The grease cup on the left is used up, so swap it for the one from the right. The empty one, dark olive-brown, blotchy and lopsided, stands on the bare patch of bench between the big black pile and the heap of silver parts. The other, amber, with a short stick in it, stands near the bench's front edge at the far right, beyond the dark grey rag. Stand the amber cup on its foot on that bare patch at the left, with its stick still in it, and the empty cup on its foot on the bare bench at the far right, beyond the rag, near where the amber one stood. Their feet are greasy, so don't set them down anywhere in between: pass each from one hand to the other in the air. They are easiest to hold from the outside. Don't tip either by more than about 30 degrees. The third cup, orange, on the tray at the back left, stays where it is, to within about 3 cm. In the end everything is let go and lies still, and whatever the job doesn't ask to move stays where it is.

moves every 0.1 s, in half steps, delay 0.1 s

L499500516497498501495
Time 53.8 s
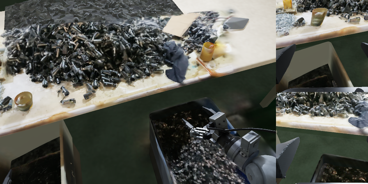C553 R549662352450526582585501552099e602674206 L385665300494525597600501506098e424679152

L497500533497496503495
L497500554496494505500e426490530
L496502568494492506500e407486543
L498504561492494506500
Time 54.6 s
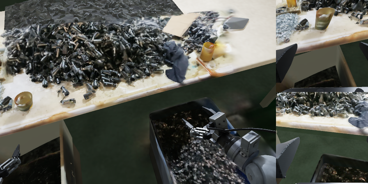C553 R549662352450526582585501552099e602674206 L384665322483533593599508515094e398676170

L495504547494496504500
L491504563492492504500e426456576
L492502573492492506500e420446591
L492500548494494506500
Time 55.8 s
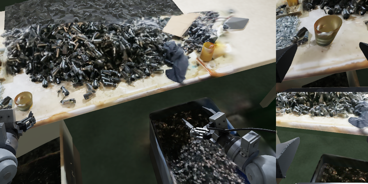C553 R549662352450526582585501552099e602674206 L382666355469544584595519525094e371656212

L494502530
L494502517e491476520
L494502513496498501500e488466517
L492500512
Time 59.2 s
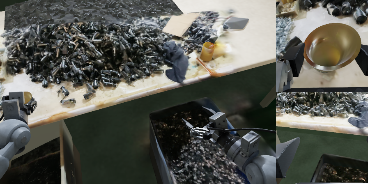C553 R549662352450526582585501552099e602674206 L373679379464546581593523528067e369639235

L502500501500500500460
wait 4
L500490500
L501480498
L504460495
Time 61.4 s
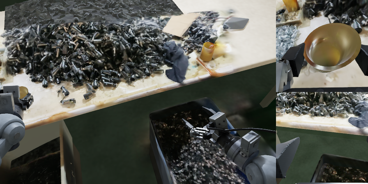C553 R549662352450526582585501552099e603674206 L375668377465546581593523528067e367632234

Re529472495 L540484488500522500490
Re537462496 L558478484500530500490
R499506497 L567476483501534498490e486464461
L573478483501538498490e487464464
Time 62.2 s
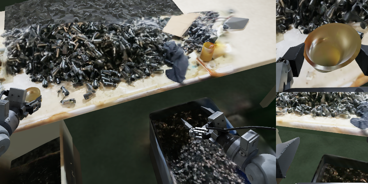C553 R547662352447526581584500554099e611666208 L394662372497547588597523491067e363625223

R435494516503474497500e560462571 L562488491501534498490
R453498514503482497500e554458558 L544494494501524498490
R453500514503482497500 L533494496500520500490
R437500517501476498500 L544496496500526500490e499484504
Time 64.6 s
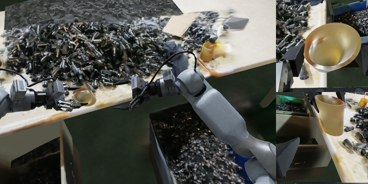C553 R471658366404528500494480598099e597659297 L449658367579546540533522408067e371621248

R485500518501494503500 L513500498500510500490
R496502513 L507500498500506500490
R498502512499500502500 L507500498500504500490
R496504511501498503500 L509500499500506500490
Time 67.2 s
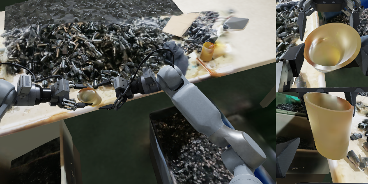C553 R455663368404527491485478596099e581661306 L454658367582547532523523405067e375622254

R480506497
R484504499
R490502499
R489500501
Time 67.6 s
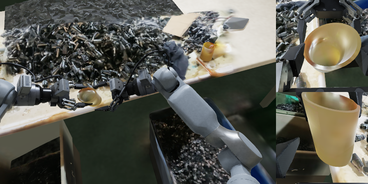C553 R452665368404527491485479596099e579662306 L454658367582547532523523405067e375622254

R485502501
R482502498
R488500498
R496498501502500501460
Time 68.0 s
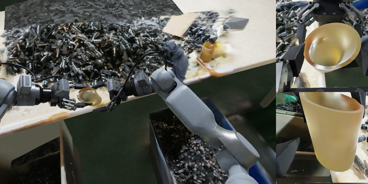C553 R449666367404527491485479596099e578662306 L454658367582547532523523405067e375622254

R497496501502500501460
R497496501500500500460
R497498501500500500460
R498498499500500500460
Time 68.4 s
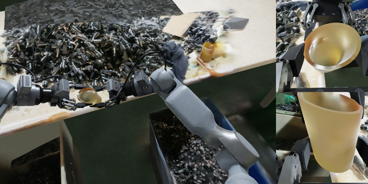C553 R449666368404527491485478596062e577662306 L454658367582547531523523405067e375622254

R498498499500500500460
R498498499500500500460
hold
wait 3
L500500500501502498533
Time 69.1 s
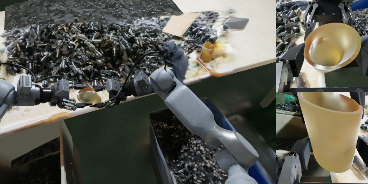C553 R449666368404527491485478596062e577662306 L453658367582547532523523405067e375622254

L500500500501502498533
L500500500498500499529
L499502497497500501511
hold
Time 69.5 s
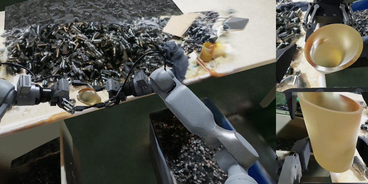C553 R449665368404527491485478596062e577662306 L453658367583547531523522405098e375622254

hold
hold
hold
R514500503
R527500507500502500490
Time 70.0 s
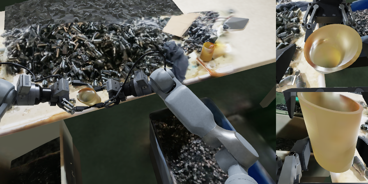C553 R449665368404528491485478596062e578662306 L454658367583547531523522405098e375622254

R552500515500508500490
R566502516500510500490
R554502514500508500490
R552500515499510502490
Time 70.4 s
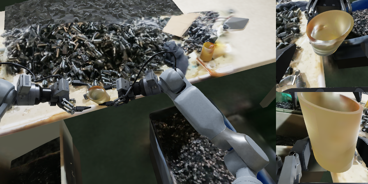C553 R459666371404528496489478597062e585662303 L454658367583547531523522405098e375622254

R562500517499514502490
R575502523500516500490
R544500513500510500490
R542500512500510500490
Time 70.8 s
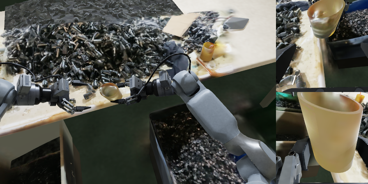C553 R471665374404527504498478597062e593662298 L454658367583547531523522405098e375622254

R556502515497514501490
R574504525498518499490
R544502513500512500490
R542500512500512500490
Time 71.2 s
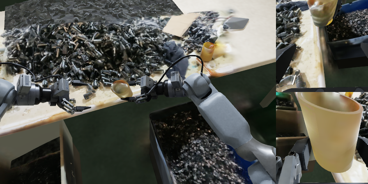C553 R482666378405528513507478597062e601661292 L454658367583547531523522405098e375622254

R556500515500514500490
R574502525500520500490
R546502514500512500490e520504473
R543504510500510500490e517504474
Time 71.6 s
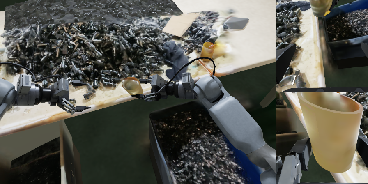C553 R493665382407527524518478596062e607659286 L454658367583547531523522405098e375622254

R555500519499516502490
R572502524498520499490
R544502513500512500490
R544502513500512500490
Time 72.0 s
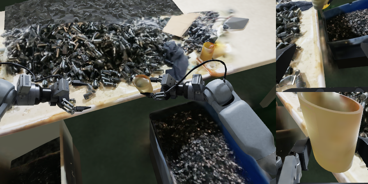C553 R504666385410527533528478594062e612658281 L454658367583547531523522405098e375622254

R557502517500516500490
R574502525500520500490
R544502513500512500490
R544502513498512499490
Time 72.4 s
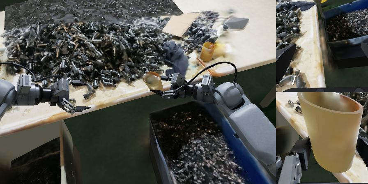C553 R515666389414527543538478590062e617656275 L454658367583547531523522405098e375622254

R559500518500516500490
R574502525500520500490e520494467
R544504513500512500490e510502478
R544502513500512500490
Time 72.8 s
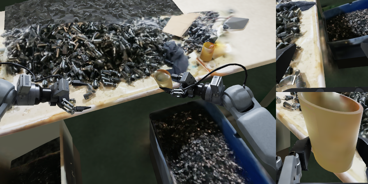C553 R526666393419527552547478586062e621654270 L454658367583547531523522405098e375622254

R559500520500518500490
R574500525500522500490
R544502513500512500490
R544504513498512499490
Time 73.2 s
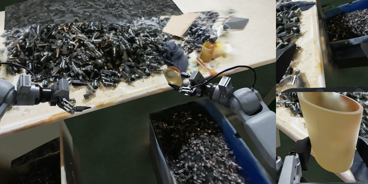C553 R537666397425527561556478580062e623652266 L454658367583547531523522405098e375622254

R561502521498518499490
R574502525500520500490
R546502514500512500490
R547504516500514500490
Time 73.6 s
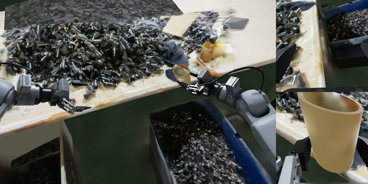C553 R547666400432527568564478573062e625651263 L454658367583547531523522405098e375622254

R562502523500518500490e499510483
R572504524500520500490
R549504517499514502490
R551506517498514499490
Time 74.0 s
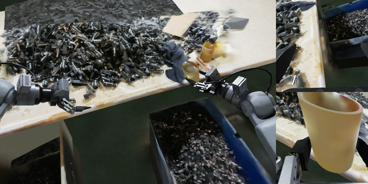C553 R558666404440527575572478565062e625653260 L454658367583547531523522405098e375622254

R564506524500518500490
R577506528500522500490
R549508517498514499490
R549508519498514499490
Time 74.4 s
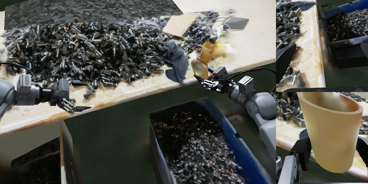C553 R569666408449527582579478557062e625653258 L454658367583547531523522405098e375622254

R563508526500518500490
R576508530500520500490
R549506519499514502490
R548502520499514502490
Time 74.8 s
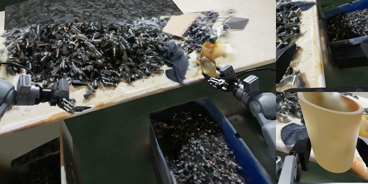C553 R580667413458527587585478548062e625654258 L454658367583547531523522405098e375622254

R561504527500518500490
R576506532500522500490
R546508520500512500490
R544512521500512500490
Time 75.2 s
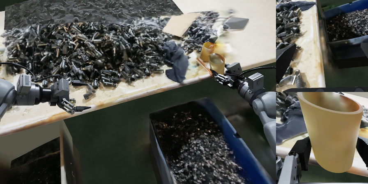C553 R591667418468527591590478538062e624655260 L454658367583547531523522405098e375622254

R557512530500518500490
R571514535498522499490
R544510521498512499490
R540512526499512502490
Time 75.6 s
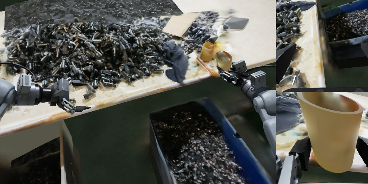C553 R601669423479527594594478528062e622656263 L454658367583547531523522405098e375622254

R553518537500516500490
R562522542500518500490
R542516527499512502490
R529518527497510501490
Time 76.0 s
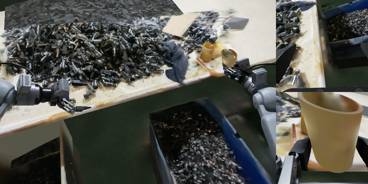C553 R611671430488527596596478518062e620657268 L454658367583547531523522405098e375622254

R525520532498510499490
R523520531500508500490
R521520526500506500490
R518516521500506500490
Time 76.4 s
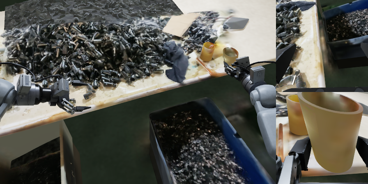C553 R615674436493527596597478513062e617659273 L454658367583547531523522405098e375622254

R513510513
R509510511
R509510511498504499490
R508512513
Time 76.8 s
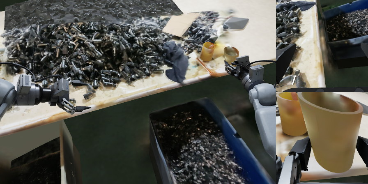C553 R617675439495527596597478511062e615659276 L454658367583547531523522405098e375622254

R508512513
R509512511500502500490
R508510509
R504508506
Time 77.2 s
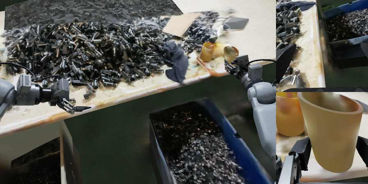C553 R618677441497527596597478509062e613659278 L454658367583547531523522405098e375622254

R504504501
R501504498
R501504498
R500504500
R500504500
R502504501
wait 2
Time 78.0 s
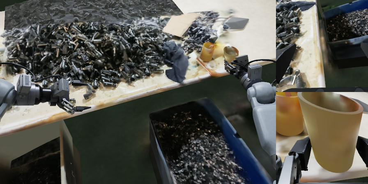C553 R618677441497527596597478509062e613659279 L454658367583547531523522405098e375622254

hold
hold
R498502512
R497504522
R493508544
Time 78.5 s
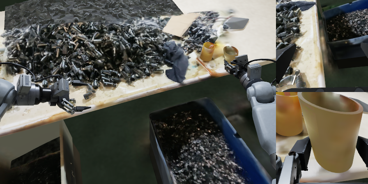C553 R618678443497527596597478509062e611659281 L454658367583547531523522405098e375622254

R493510557
R497508539
R502512532
R501514534
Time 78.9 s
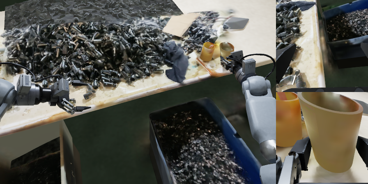C553 R617679453497527596597477509062e605658291 L454658367583547531523522405098e375622254

R495516532
R500512519
R504514514
R502514511
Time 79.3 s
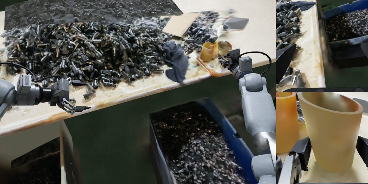C553 R616681457497527596597478509062e601656296 L454658367583547531523522405098e375622254

R499516508
R499516508
R500510506
R501510503
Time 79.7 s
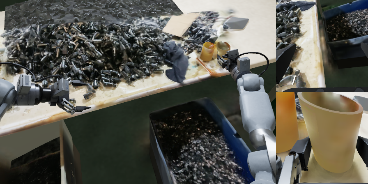C553 R615684459497527596597478509062e598656298 L454658367583547531523522405098e375622254

R502514501
R500514500
R500508500499502502514
R500504500500502500514
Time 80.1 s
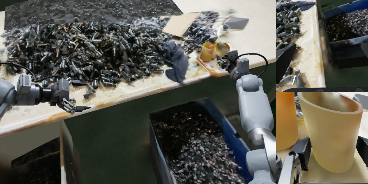C553 R616686459497527596597478509062e597656299 L454658367583547531523522405098e375622254

R500504500500500500512
hold
R503504499
hold
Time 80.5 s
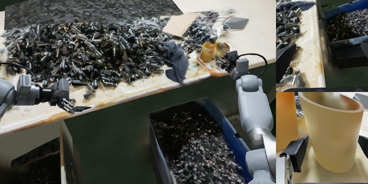C553 R615686460497527596597478509074e597656299 L454658367583547531523522405098e375622254

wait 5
R500496487
R499492477
R501486454
R498478438
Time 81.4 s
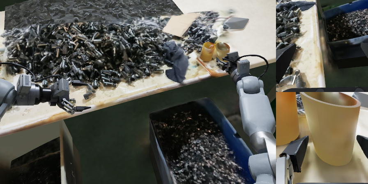C553 R616686456498527596597479508074e600658295 L454658367583547531523522405098e375622254

R495482458
R477478463501504503506
R466476450502510507506
R459474448503506505500
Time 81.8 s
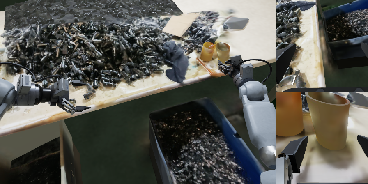C553 R615683446501528596598480505078e606662284 L454658367583547531523522405098e375622254

R444476473504510508500
R432480494504516512500
R422488501504514514500
R440488509502512511500
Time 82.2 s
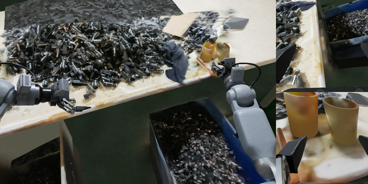C553 R605681441509527596599486495080e604669279 L454658367583547531523522405098e375622254

R455486514503512510500
R461490514504510508500
R465496511503506505500
R474496508501504504500
